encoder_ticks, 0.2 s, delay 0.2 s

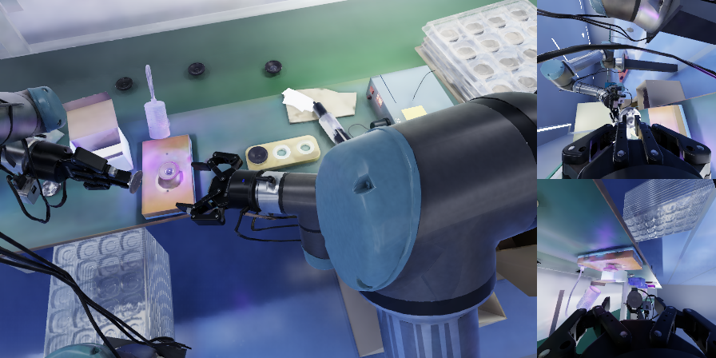R joints 117 -49 122 -226 -37 -26, 364 266 127, 11 96 -27, -99 10 -6, 87. L joints 118 -69 113 -73 -148 65, 359 390 138, -2 -97 -26, 0 26 -97, 20. Camera 40 29 751, 49 10 -86, 13 -99 -4
3377,1494,3437,-528,1631,1754,87,3393,1265,3333,1220,367,2786,20

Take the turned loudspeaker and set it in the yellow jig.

3417,1568,3383,-750,1601,1952,88,3377,1324,3288,1427,337,2979,0
